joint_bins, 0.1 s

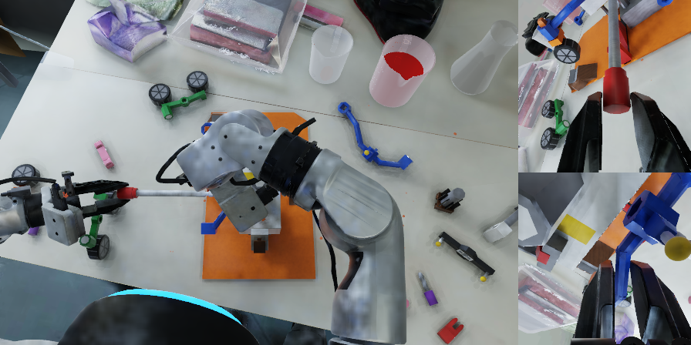R joints -104 -17 76 26 -35 -61 67, 300 50 123, 32 6 -95, -65 74 -17, 10. L joints -4 72 -19 25 -25 -64 -44, 247 204 100, 47 -81 -35, -71 -11 -69, 18. Camera 83 -44 682, 37 6 -93, 16 -99 0

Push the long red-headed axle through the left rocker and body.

128 128 128 128 128 128 128 0 128 128 128 129 128 128 127 13
